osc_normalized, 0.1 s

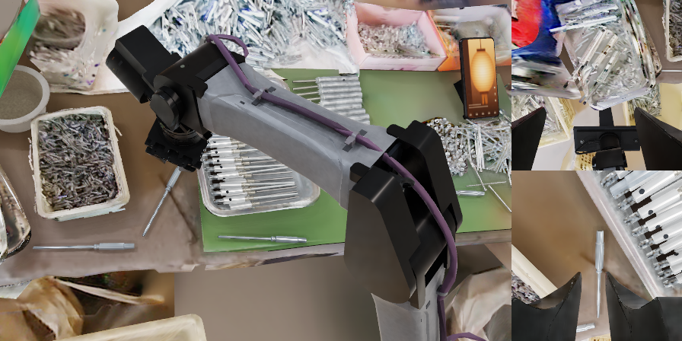R 349 -17 63, 37 -8 -93, -42 -90 -9, 23. L 278 354 296, 46 -1 -89, -1 -100 0, 87. Camera -3 10 703, 45 -20 -87, -9 -98 18

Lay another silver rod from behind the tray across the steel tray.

[-0.001, -0.002, -0.051, -0.018, 0.020, -0.008, 0.46, 0.000, 0.000, 0.000, 0.000, 0.000, 0.000, -1.00]
